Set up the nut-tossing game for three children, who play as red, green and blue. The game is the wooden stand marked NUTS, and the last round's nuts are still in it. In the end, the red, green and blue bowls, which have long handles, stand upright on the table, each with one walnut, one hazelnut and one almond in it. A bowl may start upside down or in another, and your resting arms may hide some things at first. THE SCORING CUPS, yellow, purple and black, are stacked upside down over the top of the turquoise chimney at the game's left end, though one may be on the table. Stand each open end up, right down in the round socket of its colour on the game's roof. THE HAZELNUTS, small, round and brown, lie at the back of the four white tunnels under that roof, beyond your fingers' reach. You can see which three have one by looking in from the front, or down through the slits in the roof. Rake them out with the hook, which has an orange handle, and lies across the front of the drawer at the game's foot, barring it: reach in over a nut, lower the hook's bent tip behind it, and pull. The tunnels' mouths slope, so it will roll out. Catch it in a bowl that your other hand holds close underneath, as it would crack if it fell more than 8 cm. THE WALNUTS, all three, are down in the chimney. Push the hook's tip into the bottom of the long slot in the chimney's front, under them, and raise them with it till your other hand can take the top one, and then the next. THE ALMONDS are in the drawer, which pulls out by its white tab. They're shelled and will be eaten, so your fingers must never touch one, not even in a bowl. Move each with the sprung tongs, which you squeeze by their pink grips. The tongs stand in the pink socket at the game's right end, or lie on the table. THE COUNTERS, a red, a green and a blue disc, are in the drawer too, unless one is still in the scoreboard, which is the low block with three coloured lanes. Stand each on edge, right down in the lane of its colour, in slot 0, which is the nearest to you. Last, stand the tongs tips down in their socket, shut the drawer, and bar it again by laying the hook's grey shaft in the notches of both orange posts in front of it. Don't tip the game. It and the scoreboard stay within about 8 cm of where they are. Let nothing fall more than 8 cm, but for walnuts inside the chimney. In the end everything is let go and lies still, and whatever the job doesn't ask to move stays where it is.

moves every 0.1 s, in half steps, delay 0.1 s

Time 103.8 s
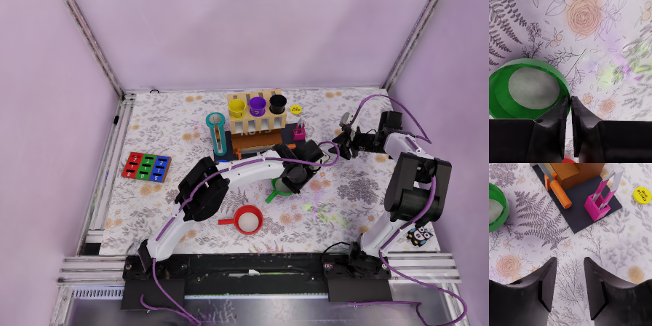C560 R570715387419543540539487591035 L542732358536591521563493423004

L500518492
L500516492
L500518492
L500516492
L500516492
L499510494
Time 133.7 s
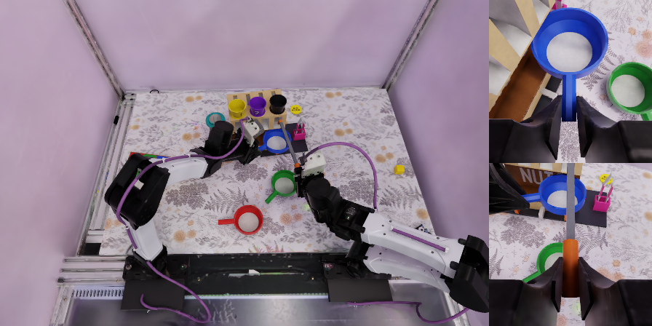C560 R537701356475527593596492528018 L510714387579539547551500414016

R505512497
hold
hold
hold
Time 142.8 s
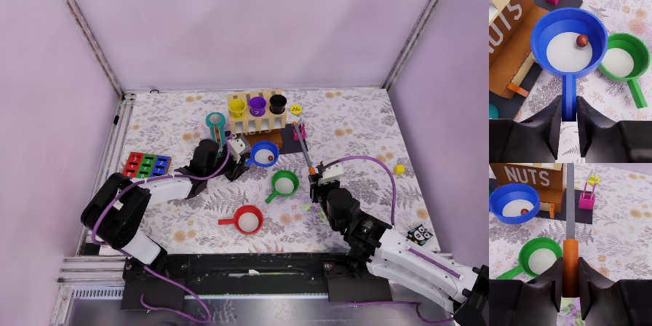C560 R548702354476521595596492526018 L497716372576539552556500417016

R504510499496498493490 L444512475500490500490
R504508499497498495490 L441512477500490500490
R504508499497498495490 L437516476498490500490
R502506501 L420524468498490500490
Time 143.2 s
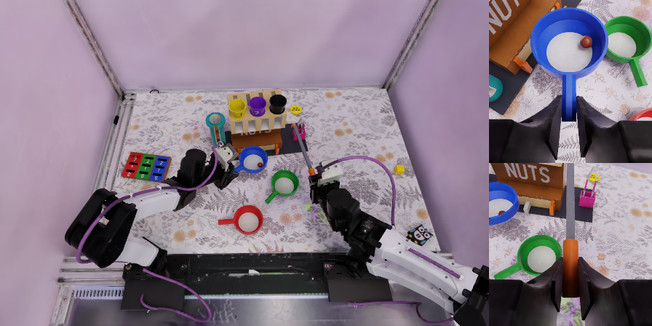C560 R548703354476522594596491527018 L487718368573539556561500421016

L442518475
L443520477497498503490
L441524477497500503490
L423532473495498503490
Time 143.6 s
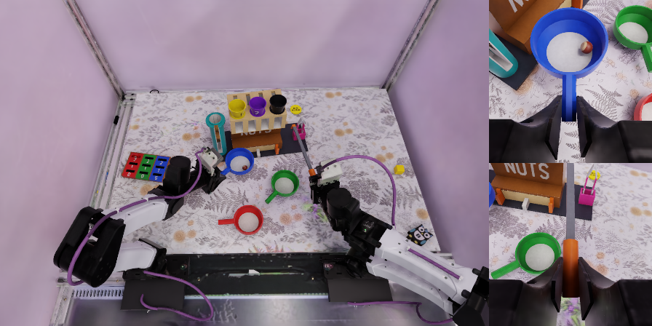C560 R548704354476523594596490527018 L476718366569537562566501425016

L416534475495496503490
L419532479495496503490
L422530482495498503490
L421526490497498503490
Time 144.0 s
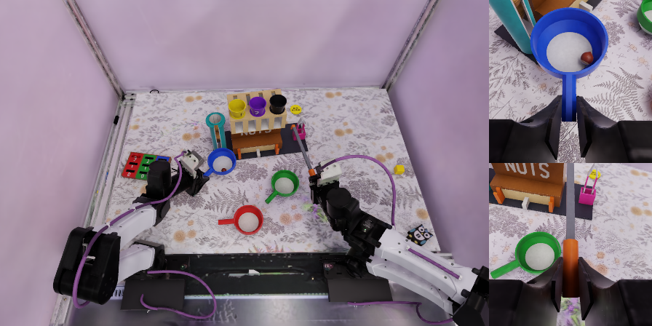C560 R548704354476523594596489527018 L460719366563536568573502432016

R500496500 L425524498499498502490
R500496500 L427522504500498500490
L456522496
L460528504498502499490
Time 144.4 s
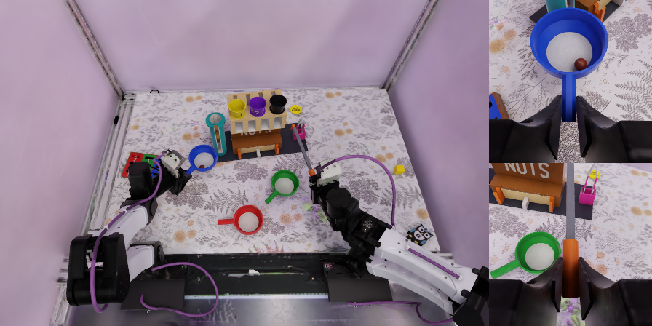C560 R548704354476523594596489527018 L446720368556536575579505439016

L458526512500498500490
L438528525500492500490
R500496500 L452518524502494501490
L476534518504498499490
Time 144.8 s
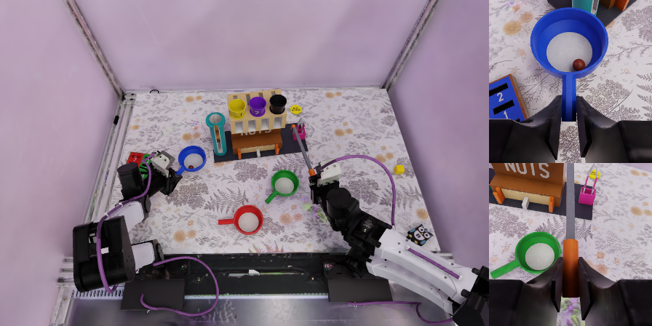C560 R548704354476523594596489527018 L438725369552537577582503443016

L496548517506502499490
L503560505500504498490
L507566488491502496490
L506534490495502497490
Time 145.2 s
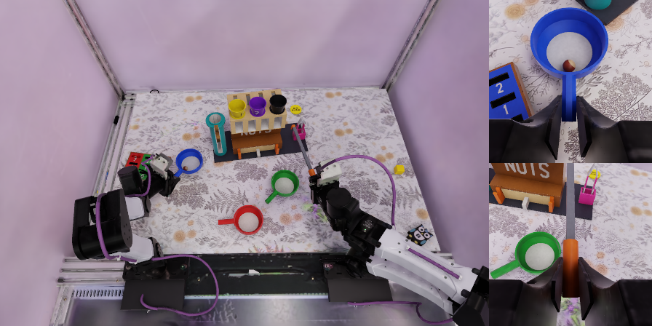C560 R548704354476523594596489527018 L436735370551540576583501444016

L503512497
L505510495500502498523
L506512492497502497523
L506514490495502497521
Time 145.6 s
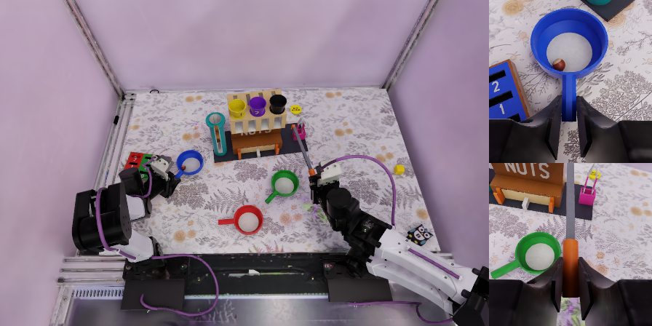C560 R548704354476523594596490527018 L435734371550538578583503445026

L507520486491502496500
L508522484490502494500
L507518486493502496500
L506512490495502497500
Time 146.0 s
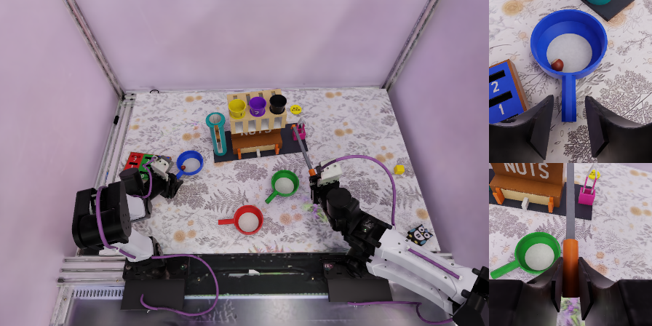C560 R549704354476523594596489527018 L436736370551539577583501444038

hold
L500496502
L500496502
L499496502
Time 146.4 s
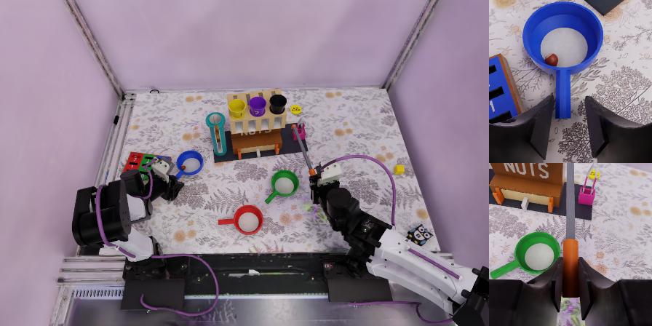C560 R549704354476523594596489527018 L436737370552539576583500444038

L501468498496498499511
L504440493489494498511
L531428490492498500508
L556434493494504501500
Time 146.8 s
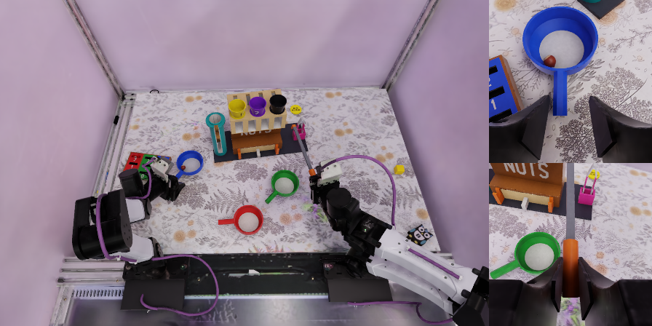C560 R549704354476523594596489527018 L437731369552538577583500444048

L577466485488508501500
L560492483482502502500
L553488491486498503500
L555478499493496506500
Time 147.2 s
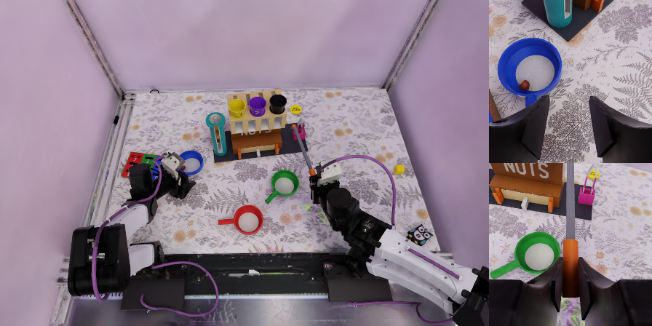C560 R549704354476523594596489527018 L450725365559540570577498436048

L566470502497496505500
L553470508501494506500
L550470510501492504500
L552470512501490504500
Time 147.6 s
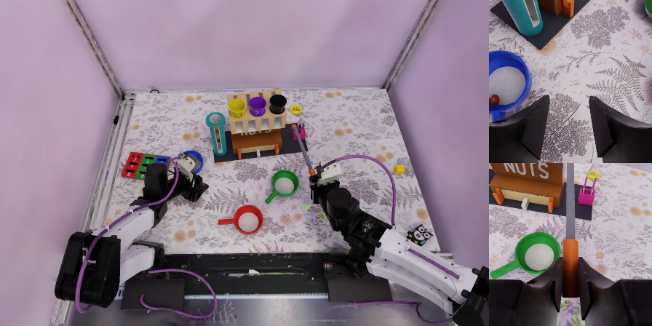C560 R549704354476523594596489527018 L462723362562542566573498432048

L568468510503492503500
L557470513505492503500
L553474514503488503500
L558474517505488503500
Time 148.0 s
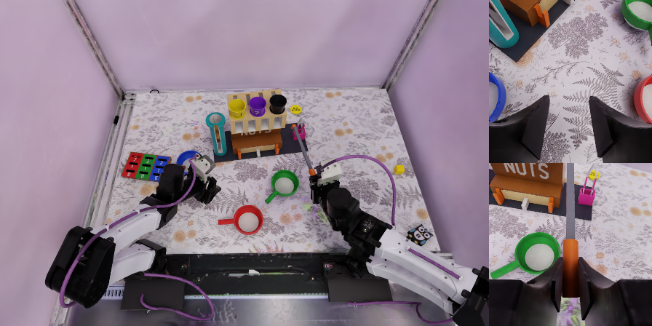C560 R549703354476523594596490527018 L473722359564545563571497430048

L576470516507492502500
L564468517508492500500
L561468522510490500500
L565468523512490497500
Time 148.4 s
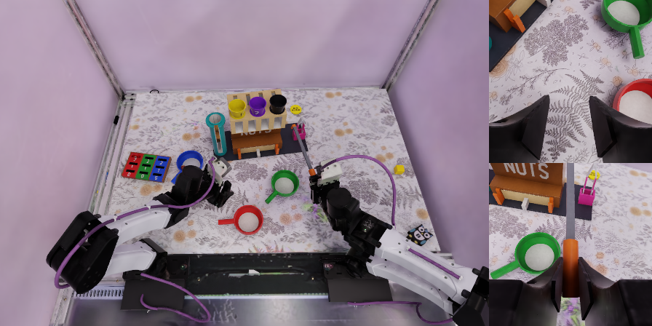C560 R549703354476523594596490527018 L483723357565548559569497427048

L587468518512494497500
L576466516511496495500
L575466519511494495500
L577468520513494493500
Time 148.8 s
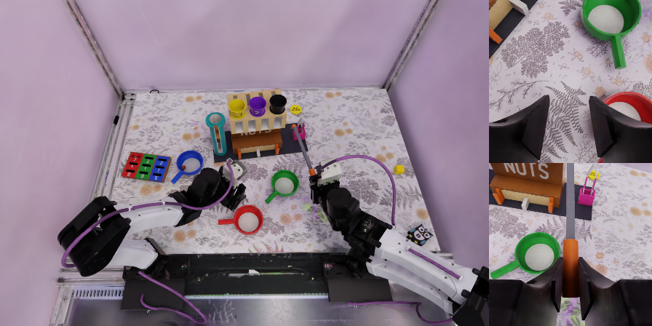C560 R549703354476523594596490527018 L495724355566550556566498425048

L589474517511494495500
L579474513511496493500
L568474516511496493500
L558474519511494493500
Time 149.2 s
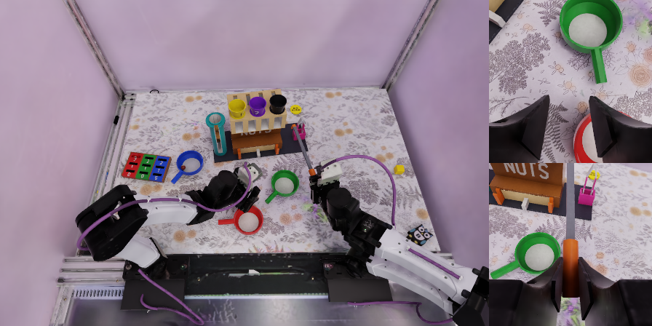C560 R549703354476523594596490527018 L506726353568551553563498422048

L554478520511494495500
L553480514509496496500
L548476513509498494500
L541474517511496493500
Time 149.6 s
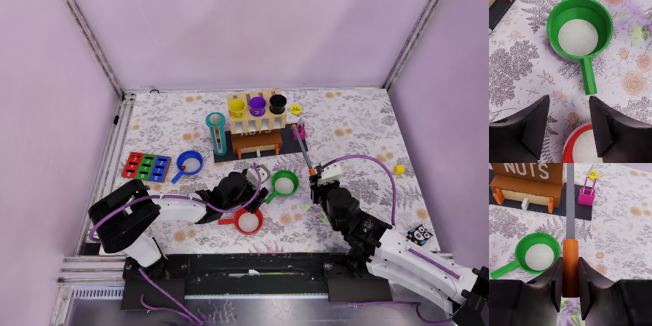C560 R549703354476523594596490527018 L511728352568552552561498421048

L537474518511496493500
L535474516511496493500
L535474516509496494500
L539472515509496494500
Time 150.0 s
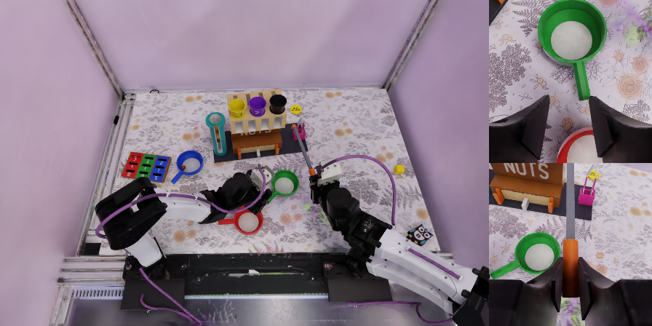C560 R549703354476523594596490527018 L513729352568552551561498420048

L535472516511496493500
L529472516511494493500
L521474518509494496500
L517472519509492496500
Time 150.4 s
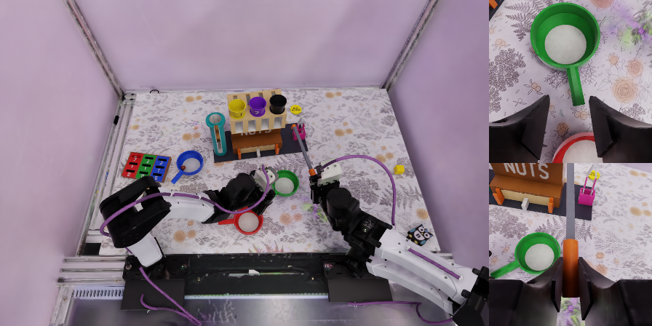C560 R549703354476523594596490527018 L516729352569552550560498420048

L517472520509492496500
L517474519509494496500
L514478515509494496500
L507488511505496497500
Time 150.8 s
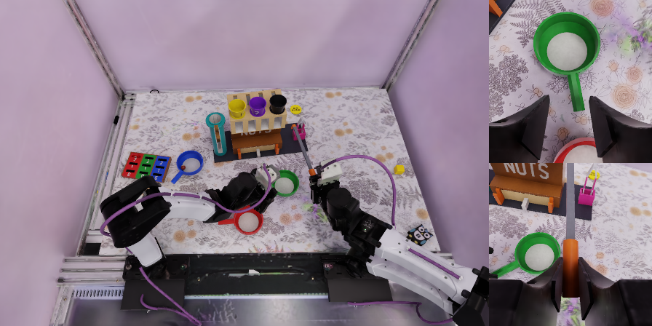C560 R549703354476523594596490527018 L518726353569549553561499421048

L501494506
L501496504
L502496501
L502498500
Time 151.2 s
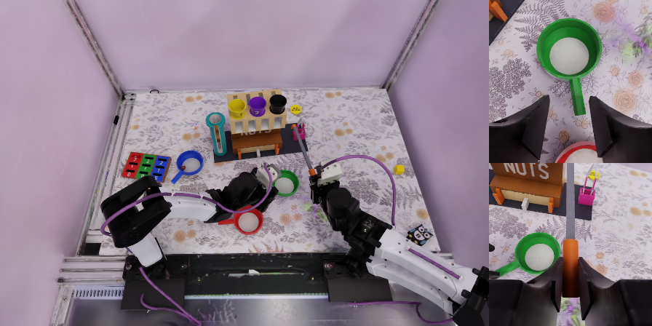C560 R549703354476523594596490527018 L518726354568548555562500422048

L504498499
hold
hold
hold
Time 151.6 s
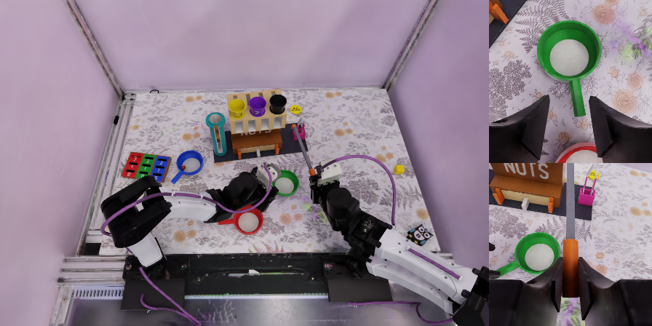C560 R549703354476523594596490527018 L518725354569548555562500422048

hold
L507502496500484498500
L513504495500468498500
L520522497501464494494
L516536506503466489494
L495558512501476498495
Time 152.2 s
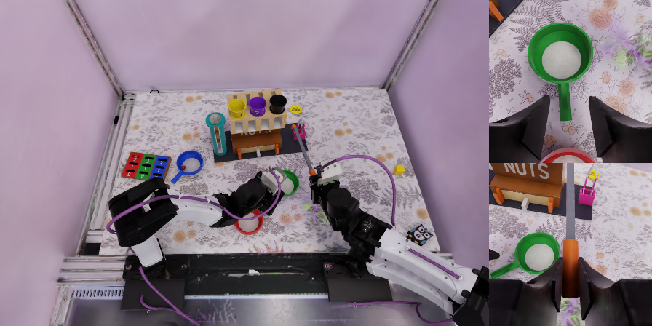C560 R549703354476523594596490527018 L522727351565547560568499427045

L480564511499484504500
L478544503499492504500
L479526499499496504500
L479518497
